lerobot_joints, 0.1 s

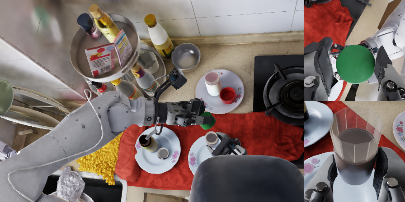R joints -36 -54 -7 -116 -41 32 1, 336 105 90, 57 79 -23, 81 -59 0, 44. L joints 113 43 -102 -115 -50 -42 -16, 369 110 279, 11 -88 -46, -66 -41 63, 44. Camera 117 -10 1131, 31 30 -90, 10 -96 -28
{"right_j1.pos": -35.8, "right_j2.pos": -53.8, "right_j3.pos": -6.7, "right_j4.pos": -115.5, "right_j5.pos": -40.7, "right_j6.pos": 32.3, "right_j7.pos": 1.2, "right_grip.pos": 37, "left_j1.pos": 113.1, "left_j2.pos": 42.5, "left_j3.pos": -102.3, "left_j4.pos": -114.5, "left_j5.pos": -49.9, "left_j6.pos": -41.7, "left_j7.pos": -16.3, "left_grip.pos": 36}

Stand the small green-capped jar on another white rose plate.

{"right_j1.pos": -36.0, "right_j2.pos": -54.1, "right_j3.pos": -7.2, "right_j4.pos": -115.2, "right_j5.pos": -41.4, "right_j6.pos": 32.2, "right_j7.pos": 0.7, "right_grip.pos": 0, "left_j1.pos": 114.3, "left_j2.pos": 38.3, "left_j3.pos": -101.8, "left_j4.pos": -113.4, "left_j5.pos": -59.1, "left_j6.pos": -42.7, "left_j7.pos": -22.7, "left_grip.pos": 0}
